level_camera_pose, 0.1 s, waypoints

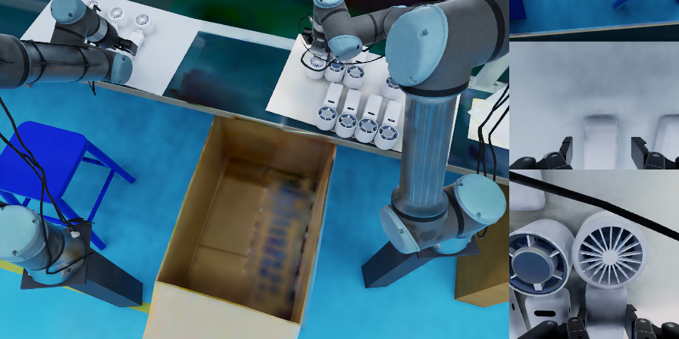R 216 1029 917, 11 96 27, -93 0 36, 42. L -424 1018 914, 15 91 39, -94 0 35, 65. Camera 1061, 0 90 43, 100 1 0
R554757479511596527407500536042 L394754478515591539406500535065

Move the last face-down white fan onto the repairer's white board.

R553742479510596527407500536002 L397741478515591539407500536088
